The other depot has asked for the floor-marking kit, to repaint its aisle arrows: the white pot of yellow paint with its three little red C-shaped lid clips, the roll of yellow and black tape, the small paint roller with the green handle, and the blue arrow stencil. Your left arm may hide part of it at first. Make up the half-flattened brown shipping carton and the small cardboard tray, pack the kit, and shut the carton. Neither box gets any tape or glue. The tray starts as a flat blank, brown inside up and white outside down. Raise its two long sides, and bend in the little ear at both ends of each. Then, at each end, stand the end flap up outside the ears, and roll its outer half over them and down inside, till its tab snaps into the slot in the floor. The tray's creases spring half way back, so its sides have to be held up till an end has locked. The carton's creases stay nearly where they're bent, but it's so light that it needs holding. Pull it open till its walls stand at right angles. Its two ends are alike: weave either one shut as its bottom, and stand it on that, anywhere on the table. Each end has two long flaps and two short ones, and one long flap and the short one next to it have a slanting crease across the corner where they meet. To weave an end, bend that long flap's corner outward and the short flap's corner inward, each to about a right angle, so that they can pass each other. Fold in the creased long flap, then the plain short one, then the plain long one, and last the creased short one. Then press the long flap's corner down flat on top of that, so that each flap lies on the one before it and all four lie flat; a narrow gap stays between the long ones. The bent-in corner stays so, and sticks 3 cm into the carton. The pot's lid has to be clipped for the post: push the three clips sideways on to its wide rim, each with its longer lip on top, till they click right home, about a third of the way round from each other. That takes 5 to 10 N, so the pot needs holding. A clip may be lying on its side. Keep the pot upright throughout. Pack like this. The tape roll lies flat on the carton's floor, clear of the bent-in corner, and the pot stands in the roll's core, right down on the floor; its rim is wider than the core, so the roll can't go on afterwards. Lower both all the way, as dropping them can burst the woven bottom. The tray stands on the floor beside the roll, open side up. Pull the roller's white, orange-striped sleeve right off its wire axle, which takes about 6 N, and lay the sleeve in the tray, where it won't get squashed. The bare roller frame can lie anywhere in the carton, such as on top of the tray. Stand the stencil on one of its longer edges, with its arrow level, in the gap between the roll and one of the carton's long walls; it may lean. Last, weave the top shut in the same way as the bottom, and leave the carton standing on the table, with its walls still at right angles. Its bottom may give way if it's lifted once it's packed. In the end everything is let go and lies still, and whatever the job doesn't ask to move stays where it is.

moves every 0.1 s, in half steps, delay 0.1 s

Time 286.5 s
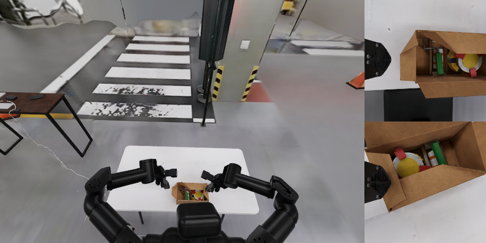C546 R550796359472595512536499593000e628702312 L481784360529596495497495400000e405689317

R450538493
R471494493e485520511
R487448493e500496500
R496438501
R494440488
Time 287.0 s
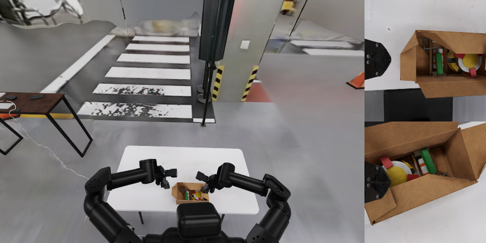C546 R544792358472595511536500593000e624705315 L481784360529596495497496400000e405688317

R493438470
R487460450
R485486439
R487502423
R491502451
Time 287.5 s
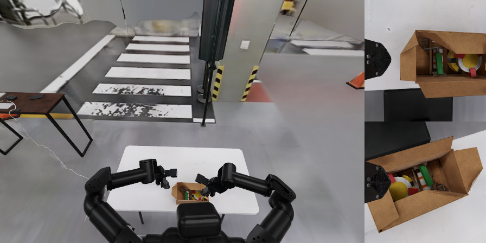C546 R541785345472595512537499593000e626703314 L481784360529596495497496400000e405688317

R489502450
R485500439
R483502422e508500492
R491502449e505496495
R489524469
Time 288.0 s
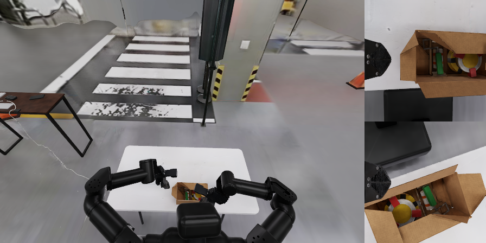C546 R538785332472595511536500593000e627705312 L481784360529596495497496400000e405688317

R483542478
R488542491
R498528518
R506510546
R508498553
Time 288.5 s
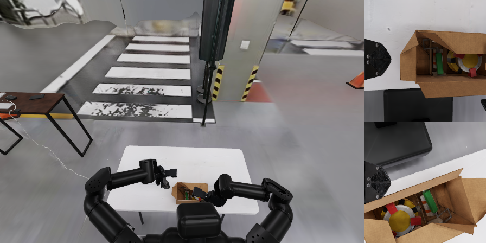C546 R537792333471595510536501593000e625707314 L481784360529596495497496400000e405688317

R501500566
R491508566
R485520556
R486530554
R495538550
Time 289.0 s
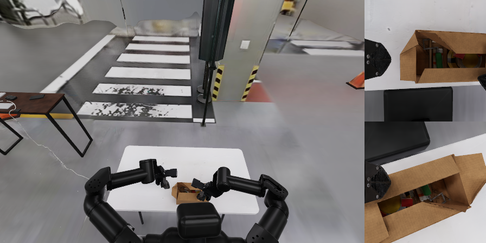C546 R535795348471595511536500593000e622707317 L481784360529596495497496400000e405688317

R503540548
R508496527
R505450505
R501438504
R516442510
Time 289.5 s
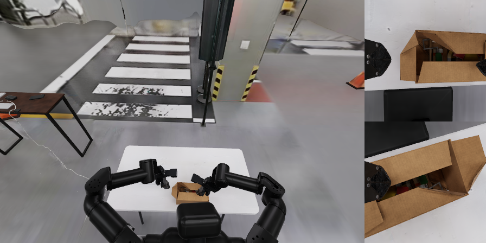C546 R536792354472595511536500593000e621705319 L481784360529596495497496400000e405688317

R535444508
R529460509
R537476509
R556486507
R573486513
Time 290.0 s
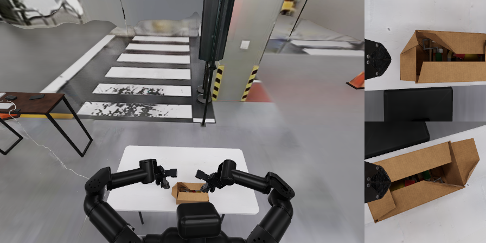C546 R546783356472595511536500593000e627699314 L481784360529596495497496400000e405688317

R570486508
R570486510
R568486509
R542492504
R542492504
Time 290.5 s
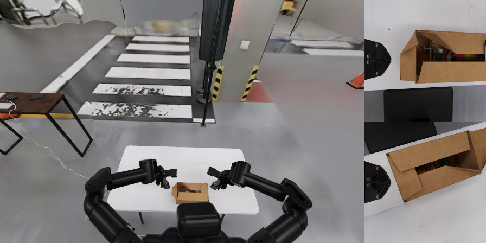C546 R563780359472595512537499593000e636694303 L481784360529596495497496400000e405688317

R554490506
R567488511
R542494506
R536494506
R536494504
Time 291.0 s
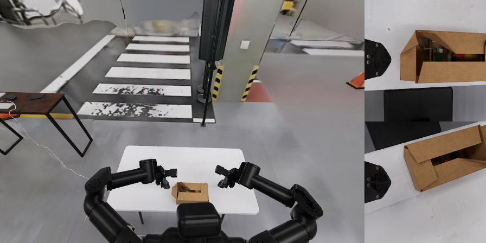C546 R574778361471595511536500593000e640692296 L481784360529596495497496400000e405688317

R536494506
R526496504
R521498505
R519498504
R516498502
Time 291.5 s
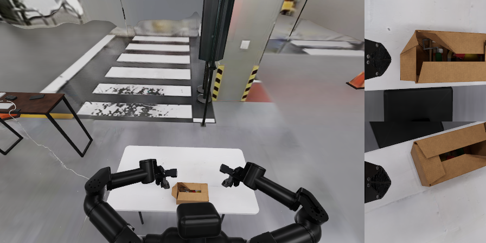C546 R581777362471595511536500593000e642692292 L481784360529596495497496400000e405688317

R516498502
R514498503
R514498503
R510498502
R504500501
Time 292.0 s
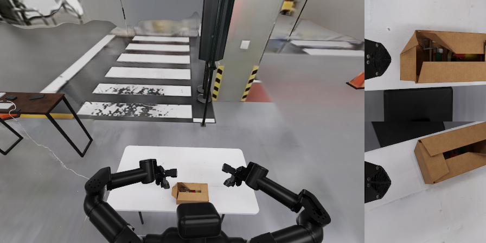C546 R584776362471595511536500593000e643691290 L481784360529596495497496400000e405689317

hold
hold
L511530498
L521558499
L514546491
L522524493
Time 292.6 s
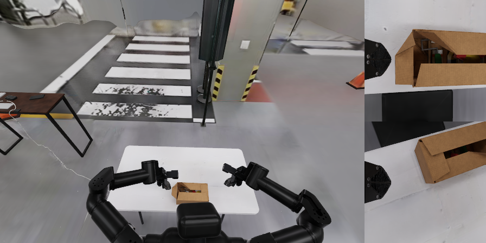C546 R584776362472595511536500593000e643691290 L484791360529596495497496400000e408691320

L535514500
L550502497
L556488498
L562494500
L560508499
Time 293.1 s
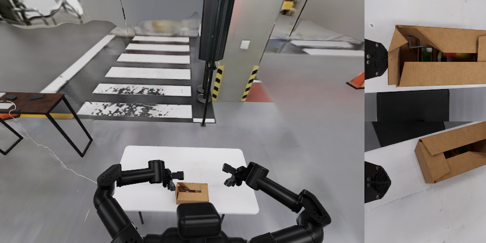C546 R584776362472595511536500593000e643691290 L495791360529596495497496400000e415694326

L555524494e541536526
L553530494e540542524
L553536494
L550538495
L530484495
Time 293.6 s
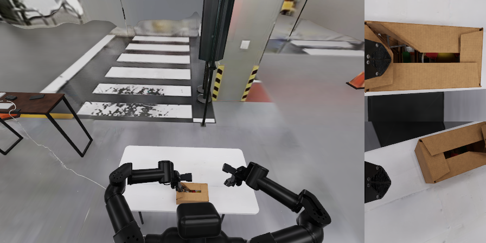C546 R584776362472595511536500593000e643691290 L508798359529596496497496400000e423699331

L512430494
L506424534
L505454559
L504480552
L505492542e517504508
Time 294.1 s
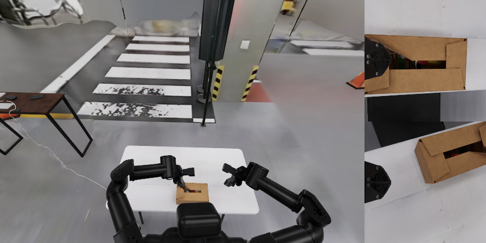C546 R584776362472595511536500593000e643691290 L510786366529596495497496400000e427695333

L505500540e517508508
L506502534
L506502528
L503502523
L502500519
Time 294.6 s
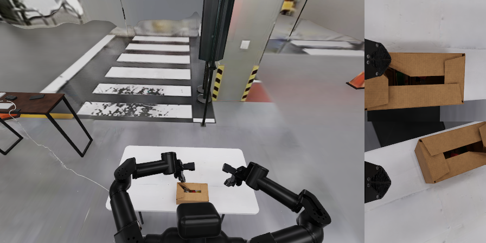C546 R584776362472595511536500593000e643691290 L510786374529596495497496400000e430695335

L502500517
L503500515
L503500515
L503502515
L504502511
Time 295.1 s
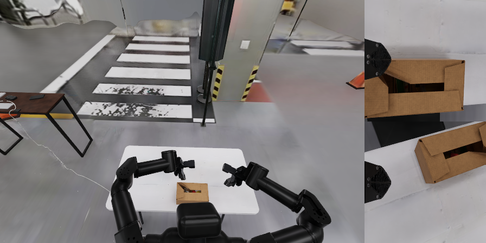C546 R584776362472595511536500593000e643691290 L511786378529596495497496400000e432695336

L502500502
L502500498
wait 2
R500500500500502500520 L500526500
R500500500500502500520 L500552500
R502500500500500500537 L494538482
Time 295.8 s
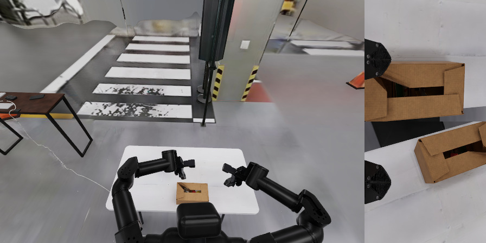C546 R584776362471595512537500593014e643691290 L511791379529596496497496400000e432696336

R502500500500500500527 L491506469
R502500500500500500537 L487496466
R500500500500500500526 L483504465
R500500500500500500517 L482518463
R500500500500500500506 L485526466
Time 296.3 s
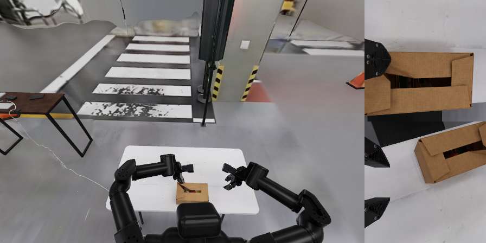C546 R584776362471595511536500593058e643691290 L508793371529596496497496400000e428699334

L488528462
L491526457
L492486472496500501514
L495448487496500501506e485488493
L498434508e485482494
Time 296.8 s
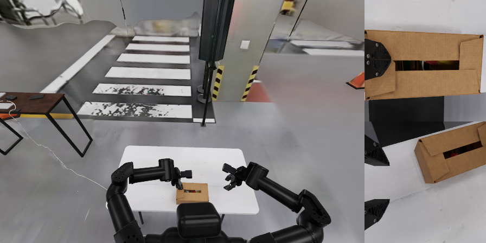C546 R584776362471595511536500593059e643691290 L505793364528596493497494400006e424699331

L485438501502500498510
L468440497500500498512
L473456502502498498511
L469464501502500500526
L463466493500500500523
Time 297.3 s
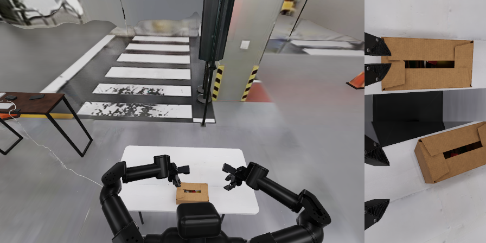C546 R584776362471595511536500593059e643691290 L500780363529596494497494400020e418694328

L459464499500498500517
L478480499500500500506
L484484500502500500524
L481484496500500500523
L480482499500500500517
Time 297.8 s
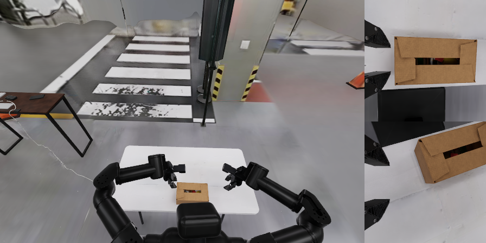C546 R584776362471595511536500593059e643691290 L493774363529596494497495400054e412690324

L484486500500500500506
L486488499
L488490499
L488490499
L488490499
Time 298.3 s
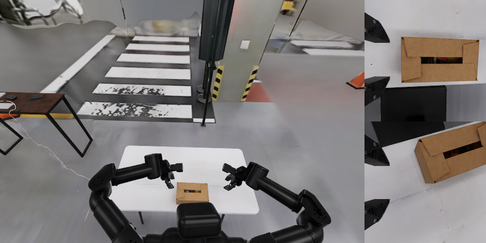C546 R584776362471595511536500593059e643691290 L490771362529596494497494400059e409688321

L490492500
L496496499
hold
hold
hold
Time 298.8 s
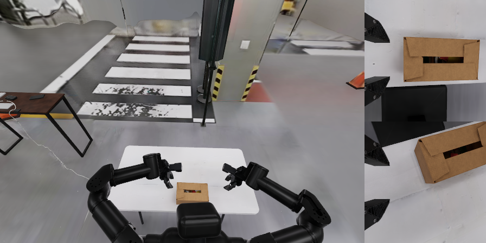C546 R584776362471595511536500593059e643691290 L489770362529596494497495400059e408688320

hold
hold
hold
hold
hold
